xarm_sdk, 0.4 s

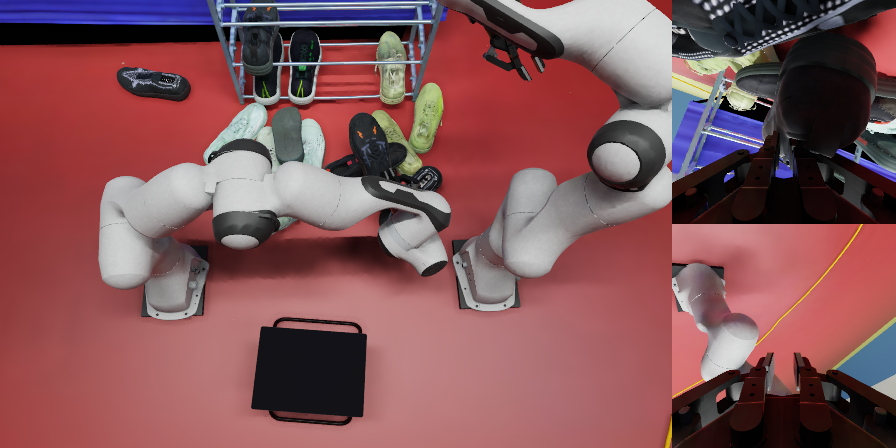R 265 -415 536, -53 -61 -59, 36 -79 49, 21. L 217 -173 140, 91 22 -35, -33 89 -31, 9. Camera -317 1 1293, 32 -1 -95, -3 -100 1
right.set_servo_cartesian([265.5, -415.0, 536.2, 140.5, 39.9, -3.3])
right.set_gripper_position(207)
left.set_servo_cartesian([216.8, -173.4, 140.2, -138.5, 62.0, -121.5])
left.set_gripper_position(88)

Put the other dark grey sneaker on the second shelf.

right.set_gripper_position(206)
left.set_servo_cartesian([218.8, -171.3, 150.8, -137.6, 62.2, -120.7])
left.set_gripper_position(5)
